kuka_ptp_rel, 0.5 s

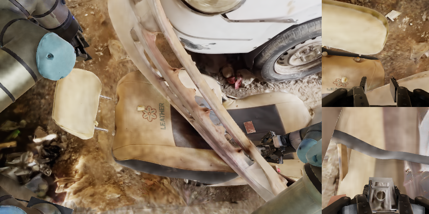R joints 57 -49 109 -127 -73 35, 508 -405 262, -14 46 -88, 94 33 2, 41. L joints 73 -94 101 -110 -92 46, 530 300 692, 21 -9 -97, 87 48 14, 42. Camera 140 -53 1259, 42 12 -90, 27 -96 0

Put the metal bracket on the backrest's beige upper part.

R: PTP_REL {A1 3.64, A2 -11.12, A3 -5.40, A4 13.91, A5 -1.33, A6 6.41}
R: GRIP(0.9)
L: PTP_REL {A1 0.00, A2 0.00, A3 0.06, A4 -0.09, A5 -0.08, A6 0.00}
L: GRIP(42.9)
